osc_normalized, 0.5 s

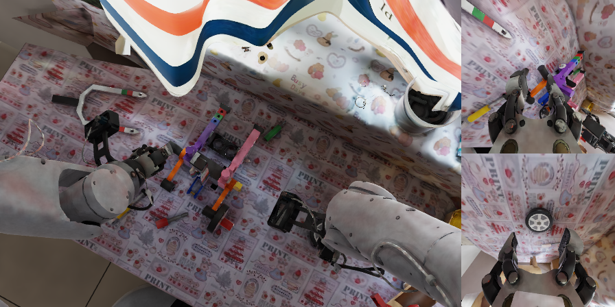R 353 -86 51, 0 0 -100, 100 3 0, 87. L 339 281 56, 60 -4 -80, 66 -54 52, 33. Camera 202 52 1030, 20 11 -97, 46 -89 0

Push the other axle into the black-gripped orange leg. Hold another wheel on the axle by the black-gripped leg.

[0.000, 0.000, 0.000, 0.000, 0.000, 0.000, -0.46, -0.076, -0.030, 0.013, 0.388, 0.050, -0.337, 0.44]
